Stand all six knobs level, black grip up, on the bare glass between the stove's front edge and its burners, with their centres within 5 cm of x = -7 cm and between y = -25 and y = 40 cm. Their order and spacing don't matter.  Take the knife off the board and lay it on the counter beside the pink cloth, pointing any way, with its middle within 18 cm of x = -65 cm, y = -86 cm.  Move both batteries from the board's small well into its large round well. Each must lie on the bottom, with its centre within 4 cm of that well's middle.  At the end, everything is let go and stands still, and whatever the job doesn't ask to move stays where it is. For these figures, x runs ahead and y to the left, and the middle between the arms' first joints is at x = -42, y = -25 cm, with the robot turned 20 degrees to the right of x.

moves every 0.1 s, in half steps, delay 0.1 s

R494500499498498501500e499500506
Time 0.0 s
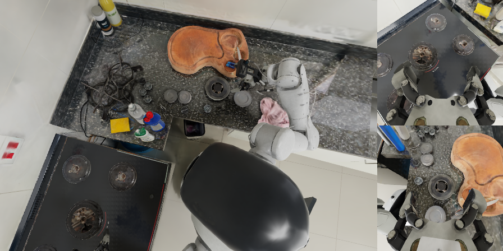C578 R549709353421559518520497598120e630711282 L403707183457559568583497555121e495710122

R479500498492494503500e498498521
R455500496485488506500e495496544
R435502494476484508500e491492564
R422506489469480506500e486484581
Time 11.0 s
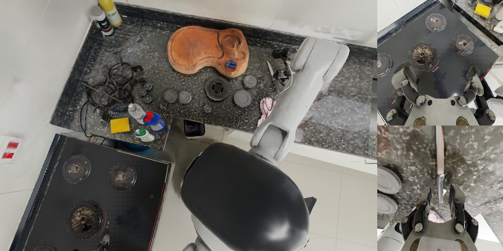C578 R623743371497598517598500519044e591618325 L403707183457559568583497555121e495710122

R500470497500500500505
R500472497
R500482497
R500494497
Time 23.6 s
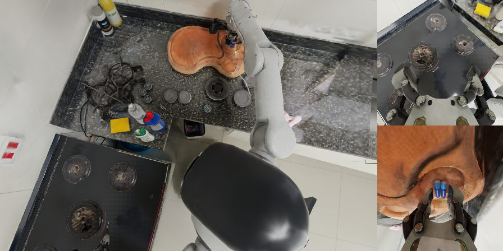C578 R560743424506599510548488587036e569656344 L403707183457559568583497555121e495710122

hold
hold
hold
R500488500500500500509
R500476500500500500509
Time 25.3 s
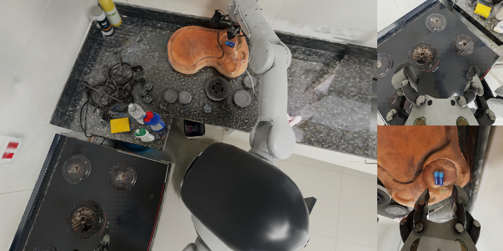C578 R560729424506599511548488587054e572649343 L403707183457559568583497555121e495710122

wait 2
R488502497499502506500e502498499
R448508491500506517500e502492499
R398512481499512536500e502482496
R352508466497520550500e501474492
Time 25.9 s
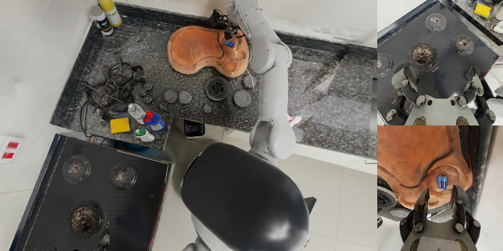C578 R552730423497599511553492585054e572647343 L403707183457559568583497555121e495710122

R330494457495528556500e502466489
R319480446492534559500e503462488
R327470440488542557500e506458485
R343464430483548550500e507456482
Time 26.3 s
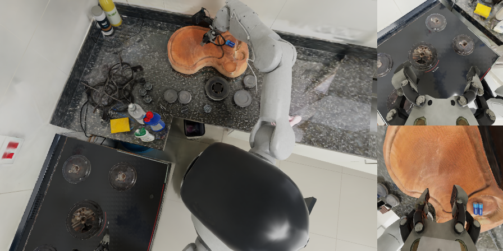C578 R517728415460591513570521568054e573641341 L403707183457559568583497555121e495710122

R374466425477550540500e508456481
R406474418476548528500e512456479
R440486413475546516500e514458479
R468496407475542506500e516460478
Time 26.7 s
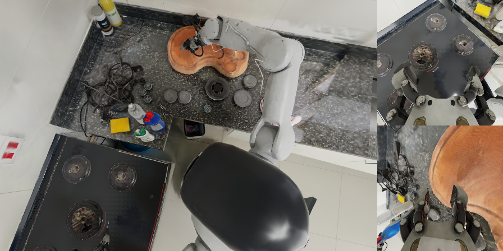C578 R494723401443580520581549533054e575633337 L403707183457559568583497555121e495710122

R492506409478534497500e514466479
R505510416481526492500e512472483
R508510434486518491500e508480487
R506504458491508494500e504488492
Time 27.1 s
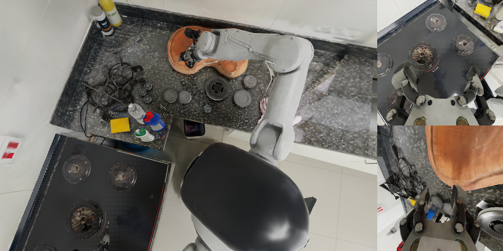C578 R493725384451585520587550504054e577626333 L403707183457559568583497555121e495710122

R500498483e502494496
hold
hold
hold
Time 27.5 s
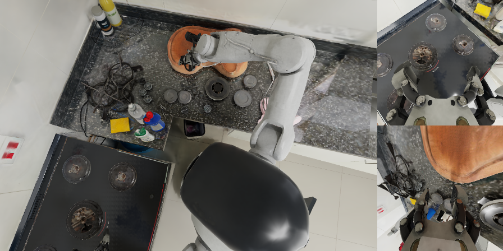C578 R493725380453586519588548500054e576625332 L403707183457559568583497555121e495710122

hold
R487506472501500494500e484492495
R460524397498496477500e442478483
R455552301495484454500e396468468
R488576241498470437500e371472454
R537580250501464434500e378484451
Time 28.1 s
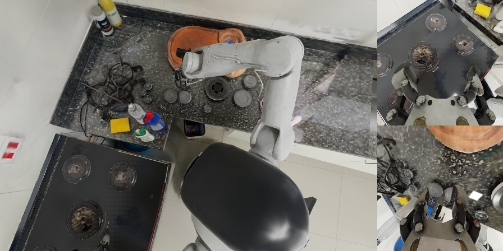C578 R488732354474595517596526504054e565621328 L403707183457559568583497555121e495710122

R550556330501470454500e418496464
R526524428500486480500e465500484
R506506485
hold
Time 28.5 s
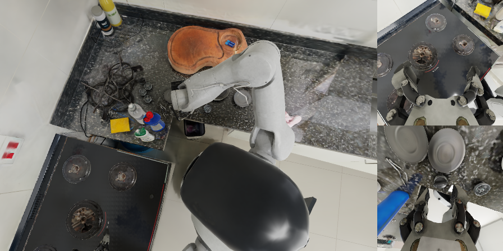C578 R495741326497599515598500519054e549619322 L403707183457559568583497555121e495710122

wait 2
R498512501
R498524501
R500530500
R501530502
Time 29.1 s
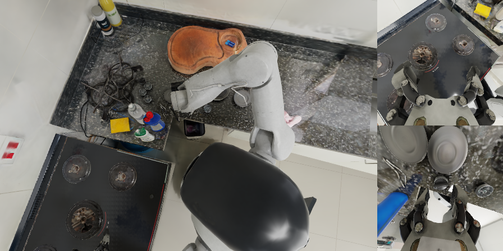C578 R494744326497599515598500519054e548621322 L403707183457559568583497555121e495710122

R501530502e478510497
R501530502e479510496
R504526502
R502514503
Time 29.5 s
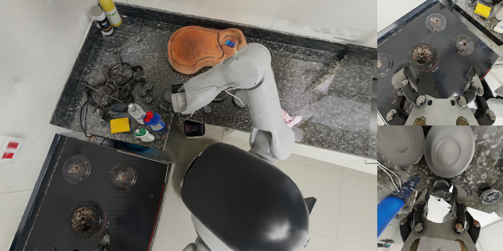C578 R494749326497599515598500519054e544623323 L403707183457559568583497555121e495710122

R500504503
R498500501500500500472
R498500501500500500472
R498500501500500500483
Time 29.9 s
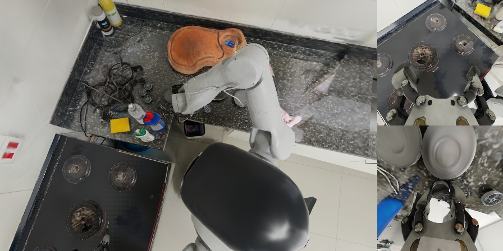C578 R495750326498599515598499519043e543624323 L403707183457559568583497555121e495710122

R500500500500498500484
R500500500500498500484
R502502499500500500484
R502490499
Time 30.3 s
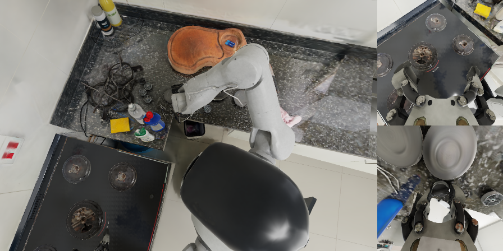C578 R494750326497599515598500520043e543624323 L403707183457559568583497555121e495710122

R502476499
R499468498
R498468497
R499470496
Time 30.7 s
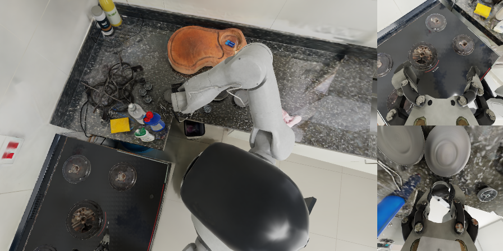C578 R495746326498599515598499520043e545621322 L403707183457559568583497555121e495710122

R500470497
R500470497e510474480
R498474497e506476478
R498486501
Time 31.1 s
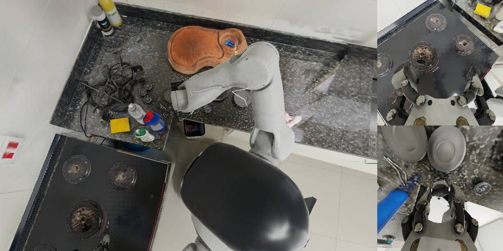C578 R495740325498599515598499520043e548618319 L403707183457559568583497555121e495710122

hold
hold
hold
R479484508504498505490e502496496
R413438530519490518490e499488486
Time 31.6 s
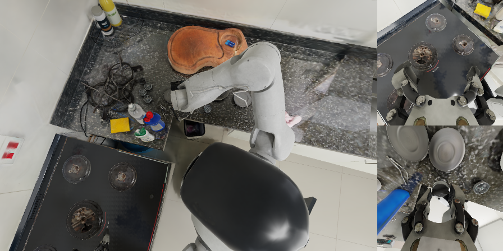C578 R494739325497599516598500520043e548616318 L403707183457559568583497555121e495710122

R329366548536482538490e497476470
R272288546550476553490e496466455
R352350523532486536490e499478468
R353314500533486540490e499476466
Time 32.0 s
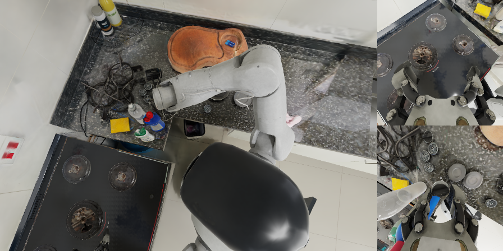C578 R463711334471588537593517533043e547611312 L403707183457559568583497555121e495710122

R321226484546482555490e498470451
R366286478531486544490e501476462
R407294460526490541490e502480463
R409250446530492547490e500478457
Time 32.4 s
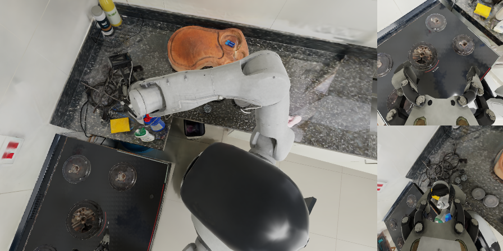C578 R435669331444564552582533548043e547607304 L403707183457559568583497555121e495710122

R436312451520492537490e503484468
R467368460514496525490e502490476
R480394470513498520490e501492482
R488428477506498515490e503494488
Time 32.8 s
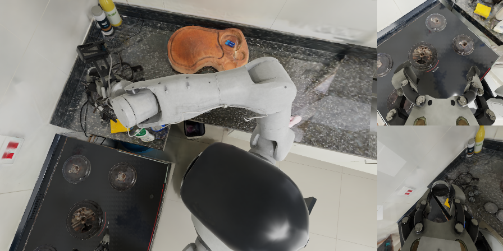C578 R424634322429542557571543556043e547604299 L403707183457559568583497555121e495710122

R496484495
R498496501
hold
hold
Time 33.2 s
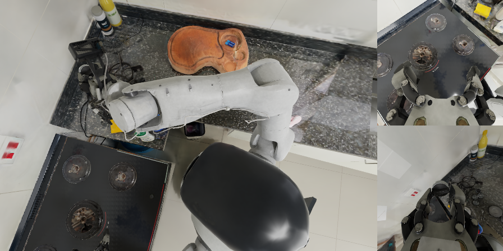C578 R423629320427538557569544557043e547604297 L403707183457559568583497555121e495710122

hold
R493516490500496497490e493504500
R475566464501486484490e474512499
R457638422500472467490e449526498
R455706384501460454490e426540495
R474758352500450443490e412554493
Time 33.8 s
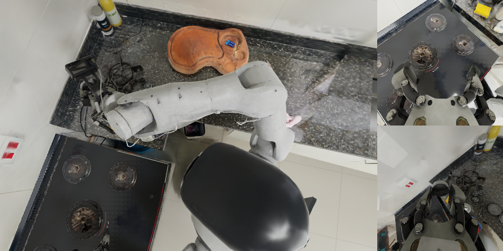C578 R417647310427548548566534567043e541607297 L403707183457559568583497555121e495710122

R508790327500442433490e406570491
R516678391499466458490e442546493
R544676382495464456490e444550489
R584720345497446442490e432570483
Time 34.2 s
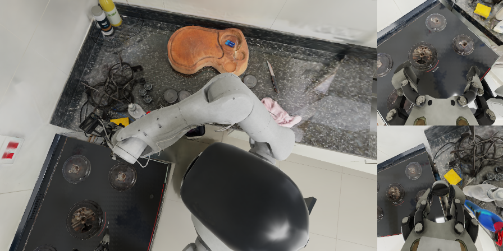C578 R418693282438574525549512586043e525618295 L403707183457559568583497555121e495710122

R574668382498462457490e449554486
R588642391497464460490e458554484
R619654376497452450490e452568479
R648660361496450445490e452576473
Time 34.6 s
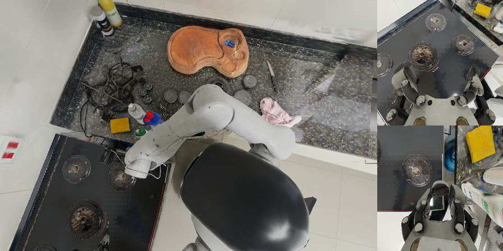C578 R435728257462592508521500598043e516629292 L403707183457559568583497555121e495710122

R618608401497462460490e466558478
R576560441498478477490e482534486
R530522477498492491490e494514495
R508504494
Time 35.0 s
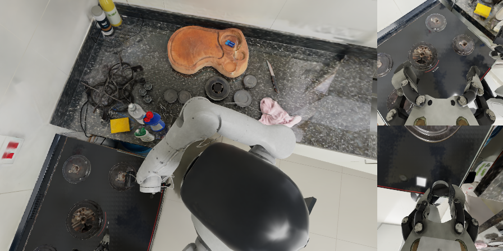C578 R456747240484599500499499600043e509640288 L403707183457559568583497555121e495710122

hold
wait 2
R502512499
R502524499
R500532500
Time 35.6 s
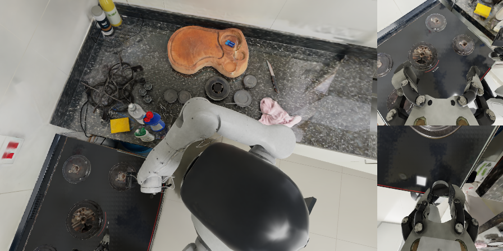C578 R456749239485599500498500600043e509641288 L403707183457559568583497555121e495710122

R498532501
R498530501e493532510
R498528501e494532512
R503516498
